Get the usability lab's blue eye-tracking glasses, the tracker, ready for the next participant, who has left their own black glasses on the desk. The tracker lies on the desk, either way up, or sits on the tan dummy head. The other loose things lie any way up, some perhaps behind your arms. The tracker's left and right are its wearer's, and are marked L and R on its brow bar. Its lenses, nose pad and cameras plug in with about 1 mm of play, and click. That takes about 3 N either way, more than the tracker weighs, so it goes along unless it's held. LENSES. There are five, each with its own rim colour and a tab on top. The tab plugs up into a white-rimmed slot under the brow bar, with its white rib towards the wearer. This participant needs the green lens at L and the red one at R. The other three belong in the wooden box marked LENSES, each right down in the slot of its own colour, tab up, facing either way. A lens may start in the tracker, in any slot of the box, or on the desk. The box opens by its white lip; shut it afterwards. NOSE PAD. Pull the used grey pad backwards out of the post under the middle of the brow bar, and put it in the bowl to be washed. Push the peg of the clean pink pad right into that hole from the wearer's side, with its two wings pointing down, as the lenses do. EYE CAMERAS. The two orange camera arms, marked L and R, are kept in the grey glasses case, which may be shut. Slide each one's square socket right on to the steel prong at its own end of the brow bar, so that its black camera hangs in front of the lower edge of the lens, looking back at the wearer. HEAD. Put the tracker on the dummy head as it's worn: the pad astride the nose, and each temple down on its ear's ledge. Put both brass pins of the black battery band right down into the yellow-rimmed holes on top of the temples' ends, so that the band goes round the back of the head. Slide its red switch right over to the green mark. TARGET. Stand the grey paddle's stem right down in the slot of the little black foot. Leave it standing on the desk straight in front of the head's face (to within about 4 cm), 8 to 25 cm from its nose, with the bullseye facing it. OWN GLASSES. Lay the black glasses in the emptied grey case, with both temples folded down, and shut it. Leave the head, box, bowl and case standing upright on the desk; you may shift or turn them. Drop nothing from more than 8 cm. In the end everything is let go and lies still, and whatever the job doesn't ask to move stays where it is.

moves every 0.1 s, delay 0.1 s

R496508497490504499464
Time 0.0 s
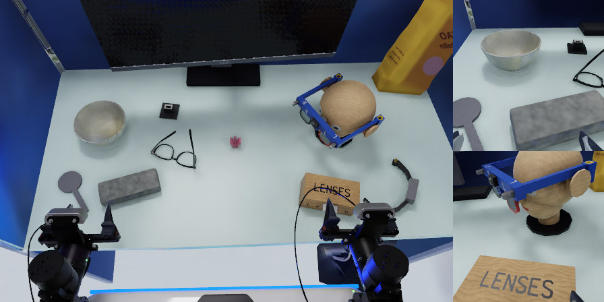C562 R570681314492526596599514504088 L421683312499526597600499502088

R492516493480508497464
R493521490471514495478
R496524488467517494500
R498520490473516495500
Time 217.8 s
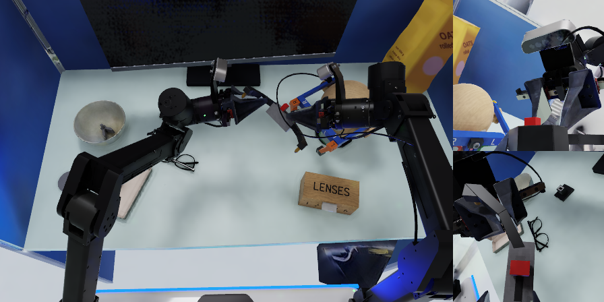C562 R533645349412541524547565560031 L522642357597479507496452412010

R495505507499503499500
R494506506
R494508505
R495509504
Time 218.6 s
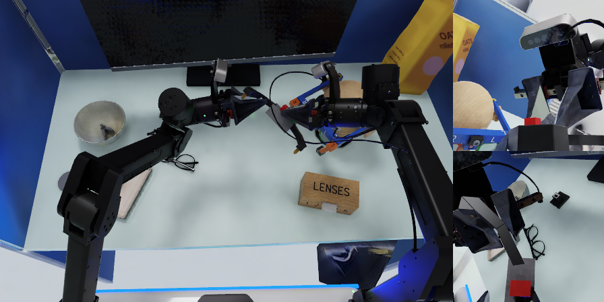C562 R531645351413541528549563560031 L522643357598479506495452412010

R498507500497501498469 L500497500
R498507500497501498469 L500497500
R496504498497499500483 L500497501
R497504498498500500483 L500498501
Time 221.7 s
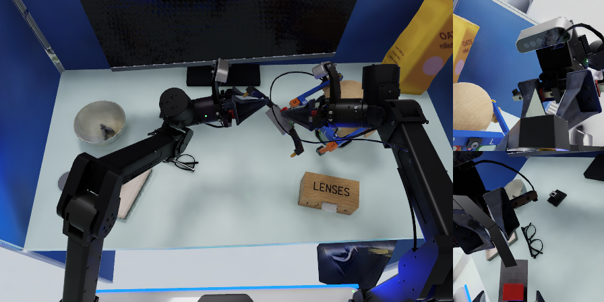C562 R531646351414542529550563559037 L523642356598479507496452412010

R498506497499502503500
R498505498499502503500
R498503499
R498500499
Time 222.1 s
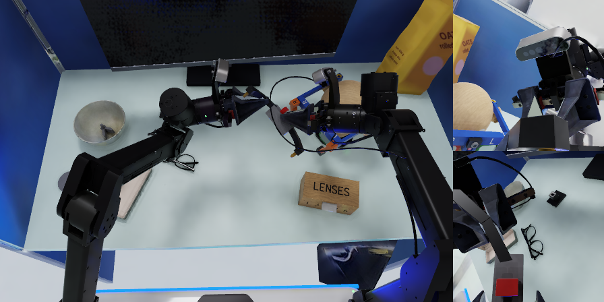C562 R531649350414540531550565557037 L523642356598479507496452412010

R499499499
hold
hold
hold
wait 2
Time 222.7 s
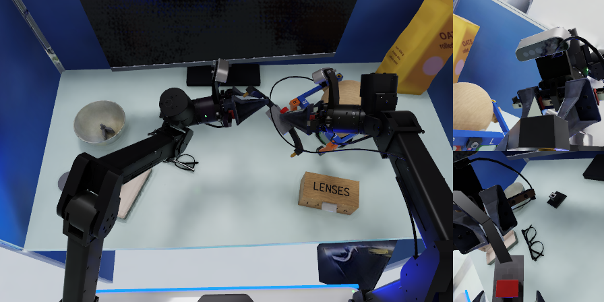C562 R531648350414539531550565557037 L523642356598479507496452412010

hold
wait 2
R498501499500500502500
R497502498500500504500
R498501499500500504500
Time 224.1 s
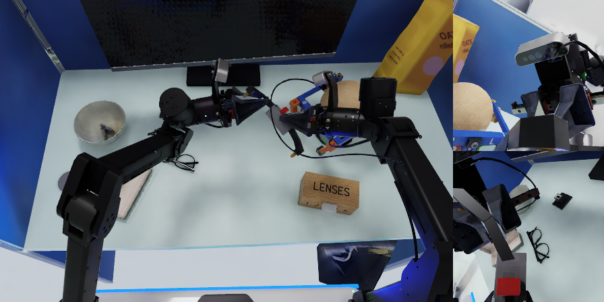C562 R530649350412536531547568556022 L523642356598479507496452412010

R500500500500500500479
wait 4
L500500501500500500514
L500500501500500500513
L500500500500500500510
hold
hold
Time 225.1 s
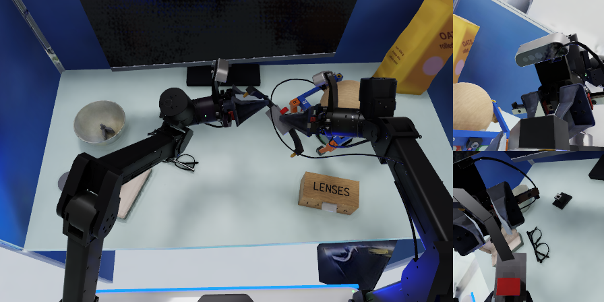C562 R530649350412536531547568556022 L523642356598479507496452412022

hold
L489503499
L477506499
L468507498
L466507497
R510501509501502497490 L471506495
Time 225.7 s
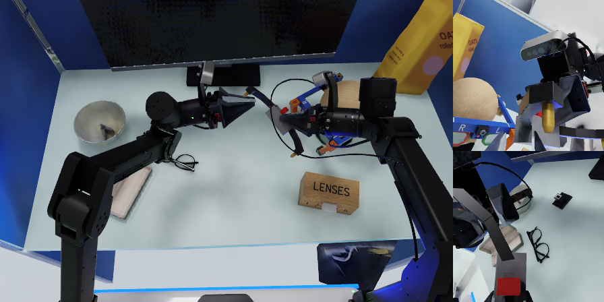C562 R530649350412536531547568556022 L514644356598479508497452412022

R519503519502503495490 L475506495
R537506531503508491490 L486504496
R548508537503511488490 L496502497
R557507539503513485490 L500501498
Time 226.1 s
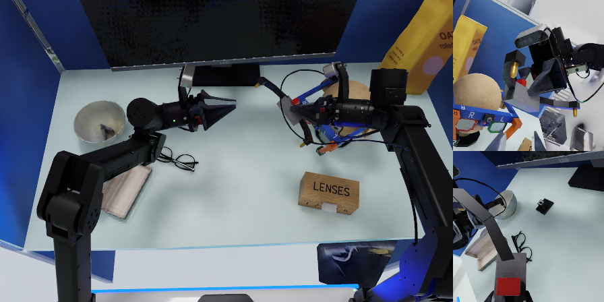C562 R539649358417541538555563555022 L505646356597479508497453412022

R559507536503512484490 L501501498
R561507533504510483490 L501501498
R562506533505508482490 L501501498
R562508532507505479490 L501501498
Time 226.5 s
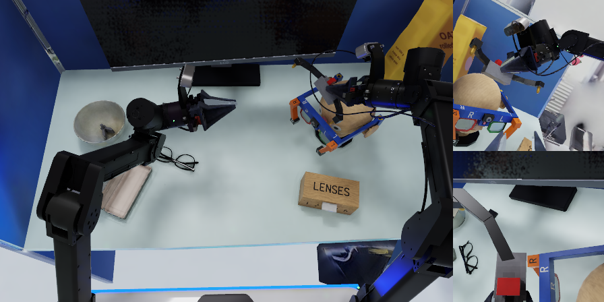C562 R563651373433553552574547548022 L505645356597479507496452412022

R561511531508502477490
R560518529507499475490
R558524527506497474490
R547528519502496478490
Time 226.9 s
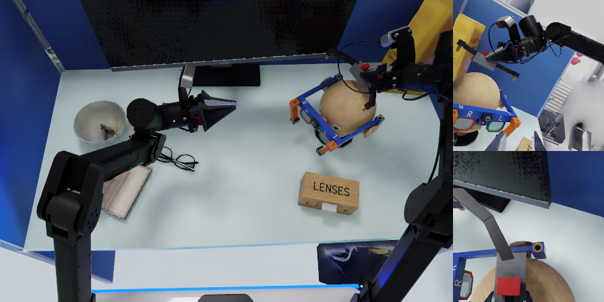C562 R586655385451563560585519549022 L505646356598479507496452412022

R537529512499496481490
R521525505499497488490
R510522502499499494490
R503512502
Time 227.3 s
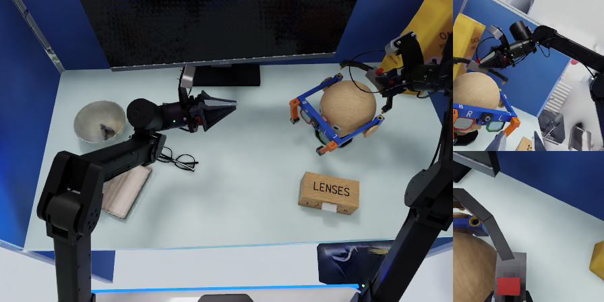C562 R599665390462572558585503552022 L505646356598479507496452412022

R502502502
hold
hold
hold
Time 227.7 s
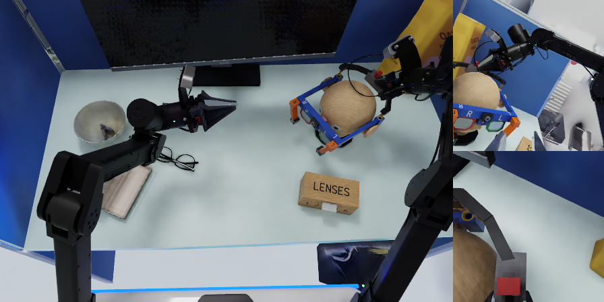C562 R599667390462572558585502552022 L505646356598479507496452412022

R500502500500499497490
R501505500500499495490
R500506500500500496490
R500506500
R500504500
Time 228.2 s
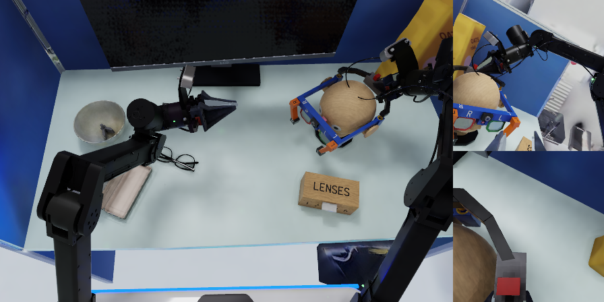C562 R599670390465574558585500553022 L505646356598479507496452412022

R501502500501500498490
R501503500
R501504500
R501504500
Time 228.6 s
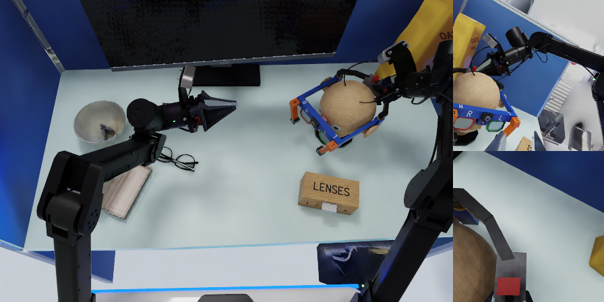C562 R599672390465574558585498553022 L505646356598479507496452412022

R501503500
R502503500
R502503500499500499490
R502505499
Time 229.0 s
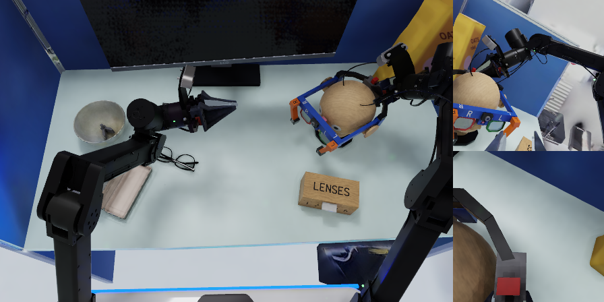C562 R599673390465574558585498553022 L505646356598479507496452412022

R502505499
R503506499
R502506499
R502505499
R502505499
R502505499
R502505499
R502505499
R502505499
R502504499
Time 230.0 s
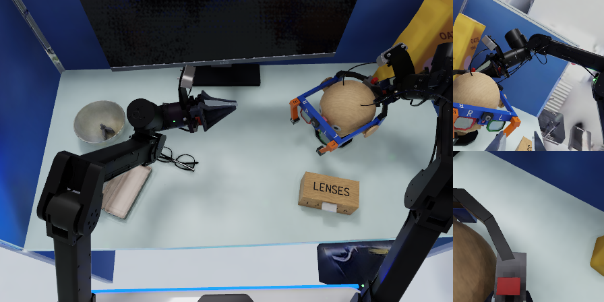C562 R599673390465573558585498553022 L505646356598479507496452412022

R500500500500500500490
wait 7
R500500500500500500514
R500500500500500500506
hold
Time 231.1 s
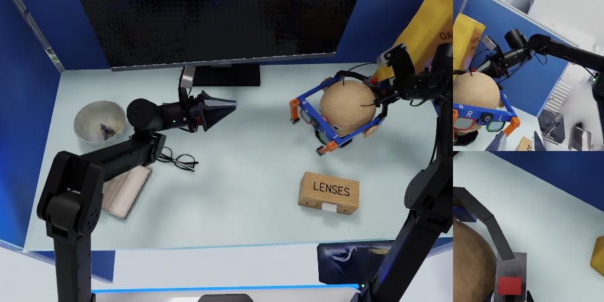C562 R600674390466574558585497553026 L505646356598479507496452412022

R497497501
R497496501
R498497501
R498497500
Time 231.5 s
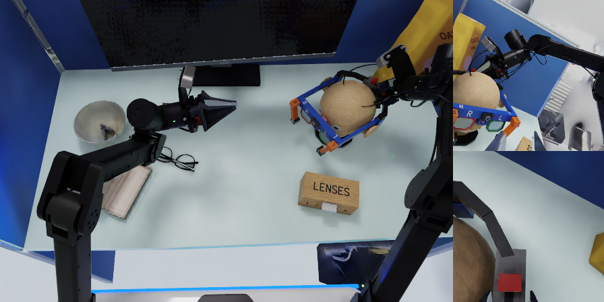C562 R600674390466574558585497553028 L505646356598479507496452412022

R499497500
R499498501
R500493500
R501489499
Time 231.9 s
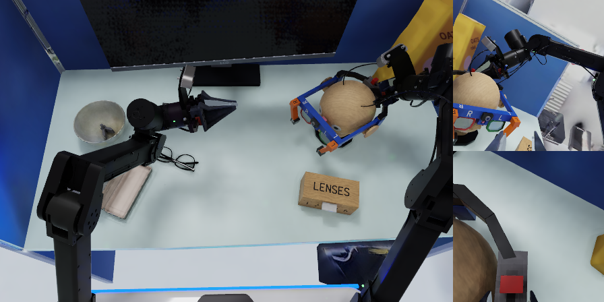C562 R600673390465574558585498553028 L505646356598479507496452412022

R500490499498500504500
R499494501495500507500
R499498501494500508500
R498500499494500508500
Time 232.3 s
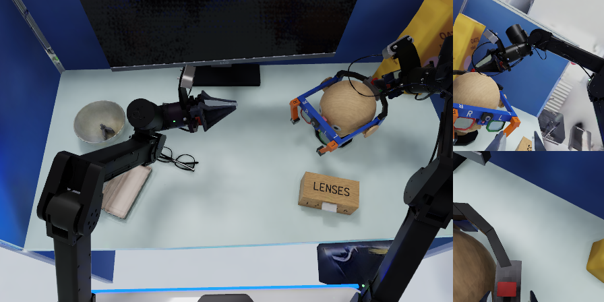C562 R600668391462572558585502553028 L505646356598479507496452412022

R498501498495500506500
R498502497497500503500
R498503497
R499502499
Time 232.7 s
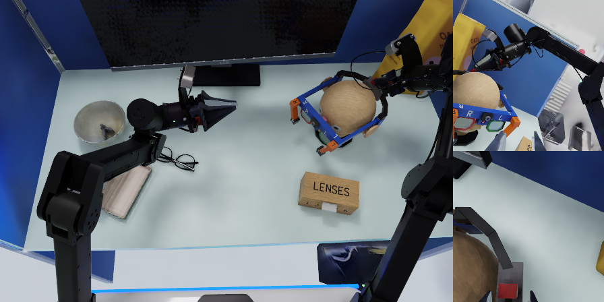C562 R600668391458572555584509553028 L505646356598479507496452412022

hold
hold
R500502499
R500502499
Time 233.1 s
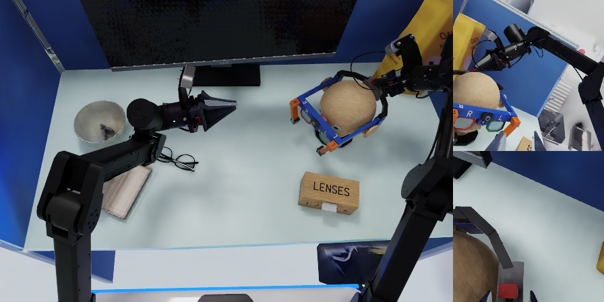C562 R600668391458572555584509553028 L505646356598479507496452412022

R498503500
R496504502
R495504504502500499500
R496502505
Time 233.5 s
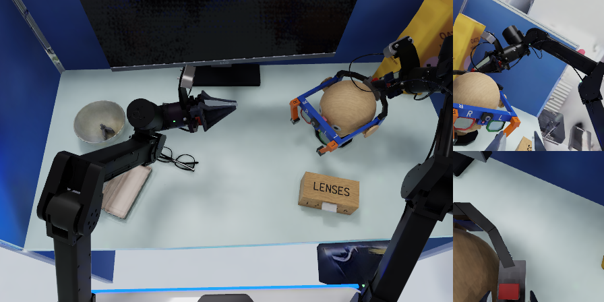C562 R599671391457573553584511553028 L505646356598479507496452412022

R499498504
R501496502
R501496501
R501496501
